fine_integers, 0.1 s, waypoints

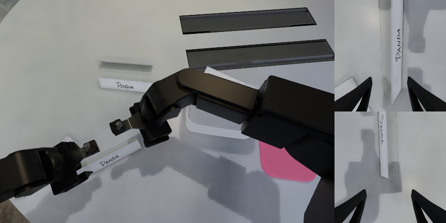R 408 61 75, -18 37 -91, 90 43 0, 69. L 326 221 57, 18 -22 -96, -88 -47 -6, 55. Camera 271 2 562, 39 -2 -92, -1 -100 2
40784,6129,7518,-14740,-23446,-3103,6946,32587,22072,5738,25786,-15718,4169,5455

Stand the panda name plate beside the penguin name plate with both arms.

39782,7852,6983,-14647,-23561,-3059,7028,31793,22873,6342,25208,-15592,5166,5607
